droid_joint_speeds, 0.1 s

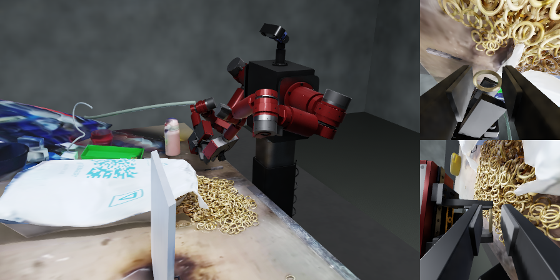R joints 133 -106 47 81 48 -70 -138, 374 35 138, 10 84 -54, 31 -54 -79, 21. L joints -23 81 31 -103 102 -28 -45, 359 60 129, 31 -53 -79, 87 50 0, 32. Camera 942 1678 847, -32 -88 -34, -94 34 0

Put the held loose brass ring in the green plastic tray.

[-0.04, -0.01, -0.02, 0.01, -0.03, 0.02, 0.00, 1.00, 0.00, 0.00, 0.00, 0.00, 0.00, 0.00, 0.00, 0.73]
